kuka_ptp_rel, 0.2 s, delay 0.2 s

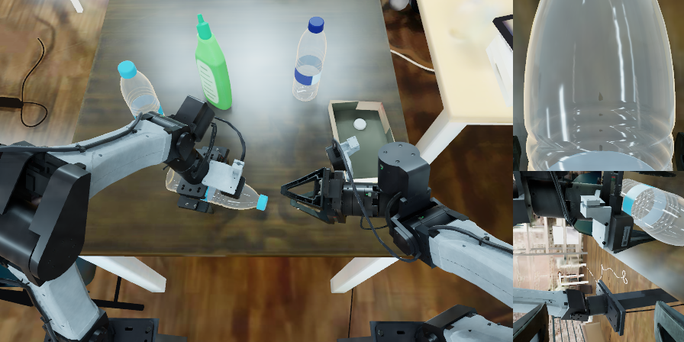R joints 26 75 29 19 -51 62, 235 -51 155, 16 95 -28, 6 -29 -95, 68. L joints -25 110 69 -42 19 81, 305 106 13, -4 -34 -94, -96 28 -6, 97. Camera -3 7 749, 43 1 -90, 1 -100 -1

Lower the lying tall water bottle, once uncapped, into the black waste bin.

R: GRIP(68.2)
L: PTP_REL {A1 0.01, A2 -0.20, A3 -0.43, A4 0.45, A5 0.45, A6 -0.05}
L: GRIP(77.9)
